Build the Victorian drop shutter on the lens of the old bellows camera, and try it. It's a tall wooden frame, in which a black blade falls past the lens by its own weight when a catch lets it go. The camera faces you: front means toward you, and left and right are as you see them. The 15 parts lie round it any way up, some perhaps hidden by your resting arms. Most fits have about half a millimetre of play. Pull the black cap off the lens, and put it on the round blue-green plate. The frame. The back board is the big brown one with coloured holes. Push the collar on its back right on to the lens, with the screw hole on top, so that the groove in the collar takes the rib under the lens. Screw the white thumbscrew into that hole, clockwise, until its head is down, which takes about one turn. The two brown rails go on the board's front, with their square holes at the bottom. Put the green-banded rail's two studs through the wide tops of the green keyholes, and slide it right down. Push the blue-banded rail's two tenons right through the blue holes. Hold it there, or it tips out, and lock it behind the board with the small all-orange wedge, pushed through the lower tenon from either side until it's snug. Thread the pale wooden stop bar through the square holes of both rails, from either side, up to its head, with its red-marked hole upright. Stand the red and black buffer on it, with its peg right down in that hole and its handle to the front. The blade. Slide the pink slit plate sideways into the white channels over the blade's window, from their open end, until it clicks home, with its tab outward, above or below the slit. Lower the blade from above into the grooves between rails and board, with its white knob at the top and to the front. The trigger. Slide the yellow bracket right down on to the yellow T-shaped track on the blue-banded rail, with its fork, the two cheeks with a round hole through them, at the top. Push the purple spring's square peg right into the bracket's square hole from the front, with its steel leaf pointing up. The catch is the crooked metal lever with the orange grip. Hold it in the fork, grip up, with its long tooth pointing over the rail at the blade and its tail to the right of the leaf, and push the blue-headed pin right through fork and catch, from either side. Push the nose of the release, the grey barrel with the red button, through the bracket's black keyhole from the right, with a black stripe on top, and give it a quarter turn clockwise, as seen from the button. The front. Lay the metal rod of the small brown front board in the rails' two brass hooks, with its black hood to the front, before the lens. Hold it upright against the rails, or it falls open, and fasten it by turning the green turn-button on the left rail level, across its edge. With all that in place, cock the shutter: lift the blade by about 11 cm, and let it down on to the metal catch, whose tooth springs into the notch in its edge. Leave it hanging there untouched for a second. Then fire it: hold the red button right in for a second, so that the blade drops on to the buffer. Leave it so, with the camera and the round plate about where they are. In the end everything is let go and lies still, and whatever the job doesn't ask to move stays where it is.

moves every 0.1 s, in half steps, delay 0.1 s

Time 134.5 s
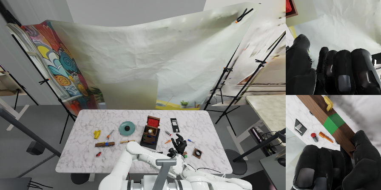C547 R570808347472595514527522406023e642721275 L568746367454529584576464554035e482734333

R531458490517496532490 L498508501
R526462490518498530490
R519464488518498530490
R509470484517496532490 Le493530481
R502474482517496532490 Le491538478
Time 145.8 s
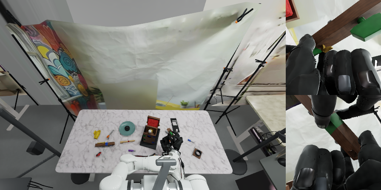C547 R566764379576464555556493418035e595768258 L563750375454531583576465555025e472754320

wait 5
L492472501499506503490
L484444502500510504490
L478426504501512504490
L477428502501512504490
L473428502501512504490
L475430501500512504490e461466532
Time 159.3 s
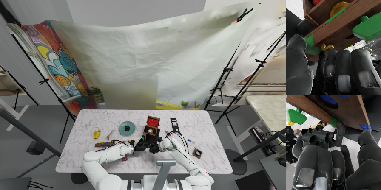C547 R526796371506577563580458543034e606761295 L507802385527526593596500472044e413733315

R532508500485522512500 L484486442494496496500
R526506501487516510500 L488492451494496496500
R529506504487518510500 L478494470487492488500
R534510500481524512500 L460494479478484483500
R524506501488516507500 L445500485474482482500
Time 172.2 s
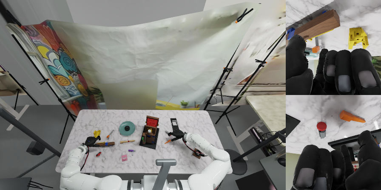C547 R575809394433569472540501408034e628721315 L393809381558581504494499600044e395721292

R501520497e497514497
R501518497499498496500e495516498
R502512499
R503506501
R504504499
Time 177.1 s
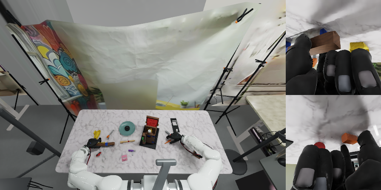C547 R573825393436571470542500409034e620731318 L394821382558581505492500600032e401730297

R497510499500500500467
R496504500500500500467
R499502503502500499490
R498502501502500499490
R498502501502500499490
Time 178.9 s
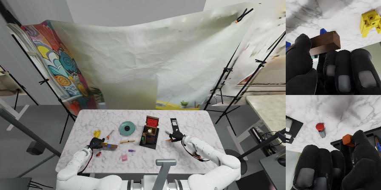C547 R572801387435575485522500403015e637715302 L406808377544589511512482598032e393717286

R473428470504514499490e523480448 L556476489517516511490
R476428471504514500490 L558478488516516509490
R475430469502514499490 L556476489517514511490
R477428473502514499490 L558476488518514512490
R476430471504514499490 L556478489517514511490
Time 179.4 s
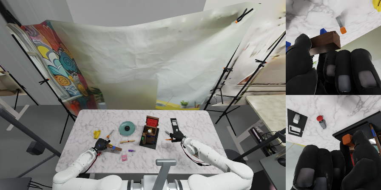C547 R569784380436577496507501400014e642709291 L419804374535592518528471591032e392713282

R483458483502508499490 L562476489519518510490
R484482493 L568476487520520514490
R496496500 L554478490514514509490
R496496500 L552478491514512509490
R496496500 L560474489520516514490
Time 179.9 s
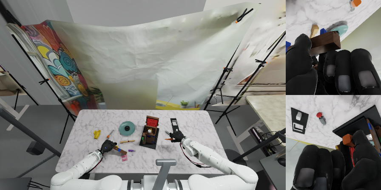C547 R567779378437577499504501400014e643707287 L433800370527592527545463582032e391711280

R496496501 L555478492516514509490
R498496501 L553476492516514509490
R498496501 L559474492520516514490
R496496501 L553476492514514509490
R496496501 L554476494514514509490
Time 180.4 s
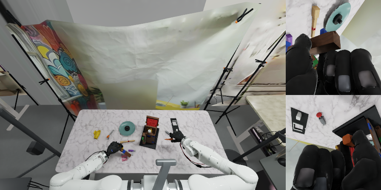C547 R567779378437577499504501400014e643707287 L448796366522591536560458568032e391711280

R496496501 L560472494520516514490
R496496501 L554474494516514509490
R496498501 L555474494516514509490
R496498501 L562472495520516514490
L556476495514514509490
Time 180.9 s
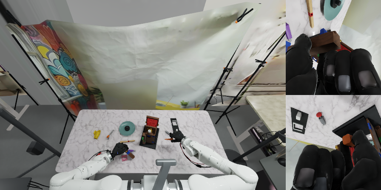C547 R567779378436577498504501400014e643707287 L461792364516586548574457552032e391711280

L554474496514514509490
L562472495520518514490
L557474497516514509490
L556476500516514509490
L564476499520518514490
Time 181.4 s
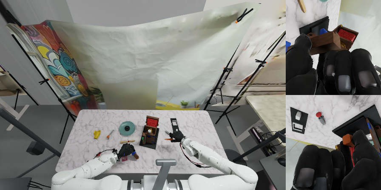C547 R567779378436577499504501400014e643707287 L474788362513581557584460537032e392713283

L555478498514514509490
L556480500514514509490
L565480501520518514490
L556480500516514509490
L553484503516514509490
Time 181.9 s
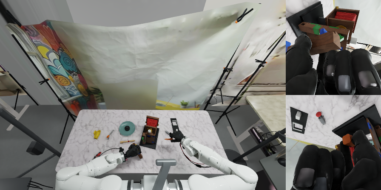C547 R567779378436577499504501400014e643707287 L489785361513574566592466519032e394716289

L564486505520518514490
L555486504514514509490e514506542
L554490507514514509490e517506545
L564496510518518514490
L552494508515514511490
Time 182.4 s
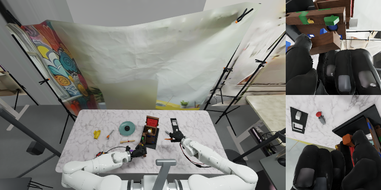C547 R567779378436577499504501400014e643707287 L504784362515565574597477501032e398720299

L551496510517512511490
L563502512520516514490
L553500509514514509490
L542500514513512510490
L541500516515512511490
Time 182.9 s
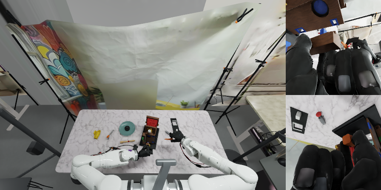C547 R567779378436577499504501400014e643707287 L516786363518557580598488487032e405724309

L540496515514512509490
L530498512509508507490
L518496508506504504490
L510494513505504502490
L505494519
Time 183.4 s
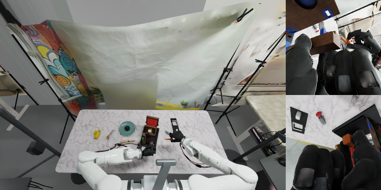C547 R567779378436577499504501400014e643707287 L523786366520552583598495479032e409726315

L506494521503502501490
L507492519503502501490
L507490519504502500490
L507490519504502500490
L507492517e508488514
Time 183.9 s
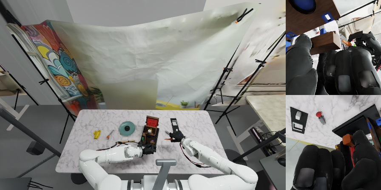C547 R567779378436577499504501400014e643707287 L524786369521551584597497478032e411726317

L504490511e504488511
L500494506
L501494502
L501494502
L501494502
L501494504
L501494504
L501494502
L501494502
L501494502
L501494502
L501494502
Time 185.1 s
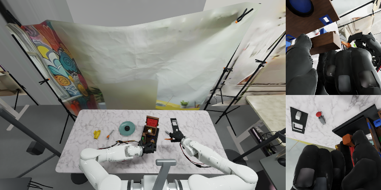C547 R567779378436577499504501400014e643707287 L525786370521550584597497477032e412725318

hold
hold
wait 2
L502500506
L504500509
L506498510498502501490
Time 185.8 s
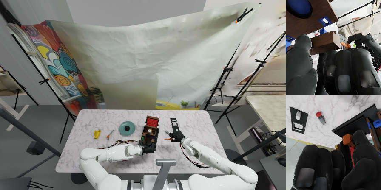C547 R567779378436577499504501400014e643707287 L525785371521550584597497478032e412724318

L506498510
L504498509
L503500507
L502502506
L502502506
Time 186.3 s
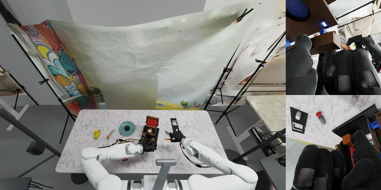C547 R567779378436577499504501400014e643707287 L525785373522551583597497477032e413724320

L502500506
L505500507
L504500511
L503500514
L503498514
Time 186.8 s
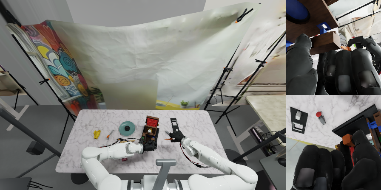C547 R567779378436577499504501400014e643707287 L526785375522551583597497477032e414724320

L504500516
L504500516
L503500514
L502500512
L502500512
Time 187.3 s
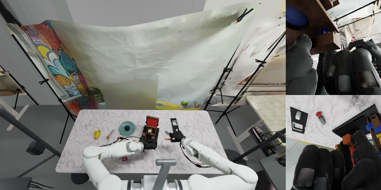C547 R567779378436577499504501400014e643707287 L527785378522551583597497477032e415725322

L502500510
L502498510
L503500507
L502500506
hold
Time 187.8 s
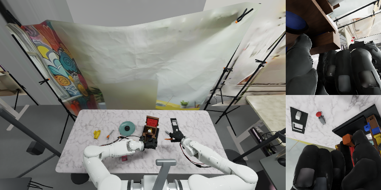C547 R567779378436577499504501400014e642708289 L527785380522551583597497477032e416725322

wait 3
R491528504501502504490
R481556507500502506490
R482578503496504506490
R494550502
R493550503499504503490
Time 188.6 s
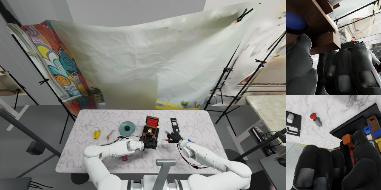C547 R563789379433574500502502400014e640712294 L527785380522551583597497477032e416725323

R486562508500504506490
R482578503497504508490
R494552502
R491546505499504503490
R486550508500504504490
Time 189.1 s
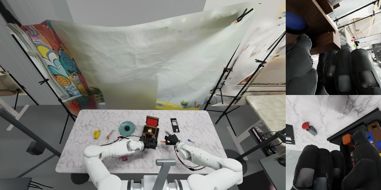C547 R558801382429570503499503400014e636720301 L527785380522551583597497477032e416725323

R484552504499502503490e482540514
R493544505499504503490e485534506
R493532505
R499520503
R493510503
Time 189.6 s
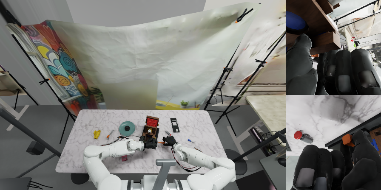C547 R554811382427568504497502400014e632726304 L527785380522551583597497477032e416725323

R488506502
R486504503499500503490
R489504504
R489504504
R488502502
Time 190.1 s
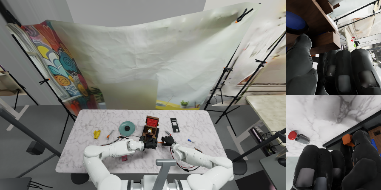C547 R551811383426567504497502400014e631728306 L527785380522551583597497477032e416725323

R492504501
R496504501
hold
R504504500
R504502499
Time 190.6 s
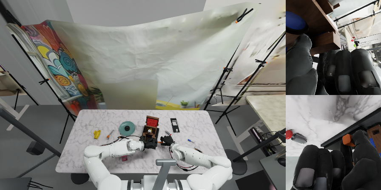C547 R549811384426567504497502400014e630729307 L527785380522551583597497477032e416725323

R504502499
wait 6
R496500500
R490500502
R486500501501500502490
R486498501
R491500504
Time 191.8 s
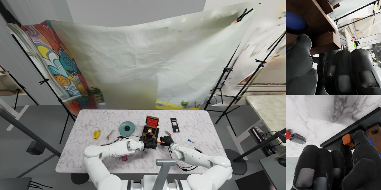C547 R548811384426567504497502400014e629729307 L527785380522551583597497477032e416725323

R493500503
R495500504
R495500504
R493500503
R493500503
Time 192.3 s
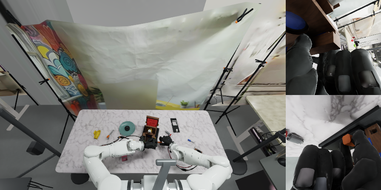C547 R546811384426567504497502400014e629730308 L527785380522551583597497477032e416725323

R493500503
R493500505
R491500504
R487500505
R487500505
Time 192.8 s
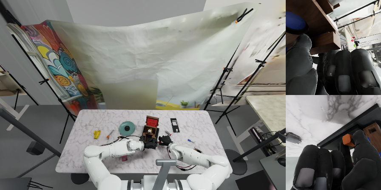C547 R544812385426567504496502400014e628731309 L527785380522551583597497477032e416725323

R484500504
R484500504
R486500503
R486500503
R484500504
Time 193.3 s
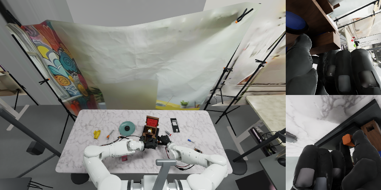C547 R541811385426567504496502400014e626732310 L527785380522551583597497477032e416725323

R486500503
R486500503
R484500504
R488500502
R493500503
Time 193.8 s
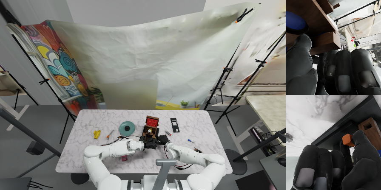C547 R538811386426567504496502400014e624733312 L527785380522551583597497477032e416725323

R493500503
R491500504
R493500503
R494500502
R494500502
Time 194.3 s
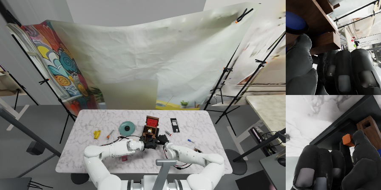C547 R537811386426567504497502400014e623733313 L527785380522551583597497477032e416725323

R494500502
R494500502
R494500502
R496500501
hold
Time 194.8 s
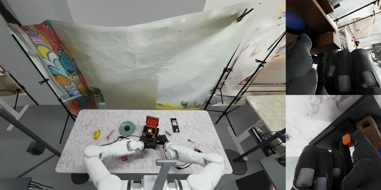C547 R536812387426567504497502400014e623734313 L527785380522551583597497477032e416725323

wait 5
L499498503501500497527
L499498503501500497527
L499498503500500500518
L499504498
L500504496
L500504496
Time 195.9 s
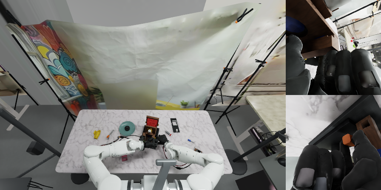C547 R536812387426567504497502400014e623734313 L527784381522550584597496477051e416725323

L500504496
L500504496
L500504496
L500504496
L500504496
L500502496
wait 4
R498500501
R496500500
R494500500
R494498500
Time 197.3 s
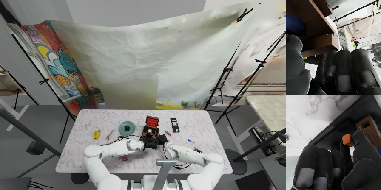C547 R536812387426567504496502400014e623734313 L527785380522551583597496476051e416725323

R500500500
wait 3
R500500500500500500528
R500500500500500500528
R500500500500500500515
hold
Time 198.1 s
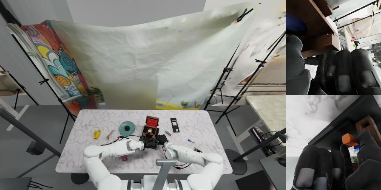C547 R535812387426567504497502400034e623733313 L527785380522551583597496476051e416724322

hold
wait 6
R519484493 L486496475497496497500
R535468486 L473492448493494494500
R524474491 L482496458496496495500
R524470489 L486496469493494492500
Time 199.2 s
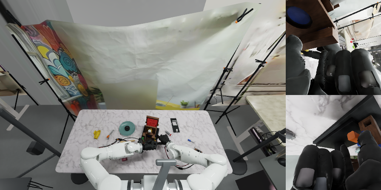C547 R540808385426567504496502400034e628729310 L524784374521552582598493479051e412724318

R540460487 L479492474486488486500
R544460492 L477494475484486487500
R538456494500500500495 L473492480486486486500
R546452497500500500495 L468490484485486484500
R544456502 L470494488486488486500
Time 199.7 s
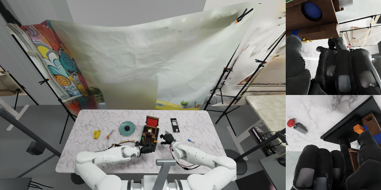C547 R552798383426567504496501400033e635722303 L517783368518561577598480493051e406724311

R543458500 L468492489486486486500
R547454499 L463492488483486485500
R546456502 L467494491486488486500
R520476501 L463496493485484484496
R502494499 L453498495480480482500
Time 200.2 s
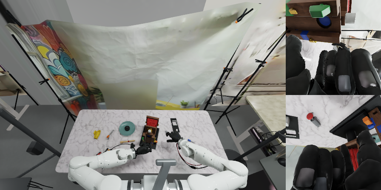C547 R563788384426567504496502400032e640714295 L508781365518569570594467509051e400722303

R497500497 L448504499478480481500
L449504501479482478500
L446508504479480480500
L445512508478480483500
L446514510478480481500
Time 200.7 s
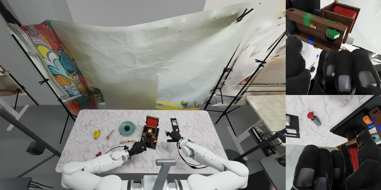C547 R562788383426567504496502400032e640714295 L494783365520580557583455533051e396719294

L444514511479480480500
L444516511479480480494
L445516513478478481494
L446518515478480483500
L446518515480480482500
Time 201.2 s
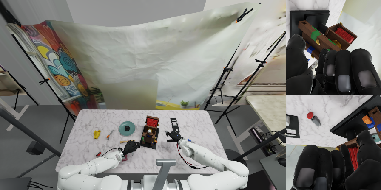C547 R562788383426567504496502400032e640714295 L481787368527586543565451557044e394717289

L446520515478480483500
L448520516478480481500
L449518518479480480500
L447520518478480483500
L448522520478480483494
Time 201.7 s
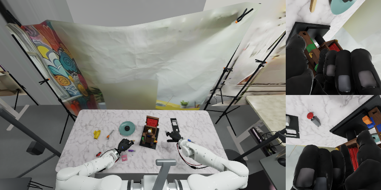C547 R562788383426567504496502400032e640714295 L468792371536588530544455578044e393716287

L450522521480480482494
L453524523478480481500
L456524526478480481500
L458524529480480482500
L458526529480482482500
